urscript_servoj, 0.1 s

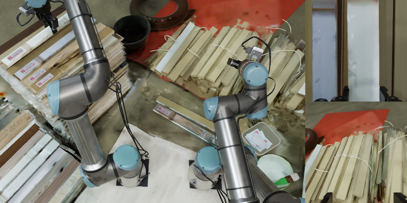R joints -78 -41 -123 -62 75 -152, 344 -317 446, 70 -12 -70, -32 -94 -15, 88. L joints 114 -67 36 -60 -90 61, 497 546 501, 1 1 -100, 60 80 1, 45. Camera -472 22 1418, 54 4 -84, 4 -100 -2
servoj([-1.3659, -0.7221, -2.1447, -1.0823, 1.3070, -2.6565]) # right
rq_move(0) # right
servoj([1.9865, -1.1691, 0.6353, -1.0404, -1.5688, 1.0641]) # left
rq_move(124) # left

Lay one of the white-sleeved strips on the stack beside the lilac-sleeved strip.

servoj([1.9902, -1.1929, 0.7284, -1.0987, -1.5739, 1.0673]) # left
rq_move(240) # left
